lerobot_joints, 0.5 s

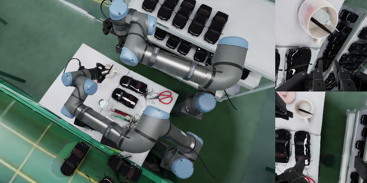R joints -86 -103 -72 -96 90 3, 590 -298 357, 0 -1 -100, 0 -100 1, 87. L joints -96 -136 -54 -100 53 -13, 677 -160 166, -34 -58 -75, 31 -82 49, 21. Camera 352 75 1212, 7 -18 -98, -92 -40 0
{"right_j1.pos": -85.6, "right_j2.pos": -102.6, "right_j3.pos": -71.8, "right_j4.pos": -95.6, "right_j5.pos": 90.1, "right_j6.pos": 3.4, "right_grip.pos": 100, "left_j1.pos": -95.9, "left_j2.pos": -136.1, "left_j3.pos": -54.0, "left_j4.pos": -100.0, "left_j5.pos": 53.0, "left_j6.pos": -12.8, "left_grip.pos": 24}

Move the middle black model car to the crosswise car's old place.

{"right_j1.pos": -85.6, "right_j2.pos": -102.6, "right_j3.pos": -71.8, "right_j4.pos": -95.6, "right_j5.pos": 90.1, "right_j6.pos": 3.4, "right_grip.pos": 100, "left_j1.pos": -97.7, "left_j2.pos": -127.6, "left_j3.pos": -68.0, "left_j4.pos": -88.5, "left_j5.pos": 64.5, "left_j6.pos": 16.5, "left_grip.pos": 25}
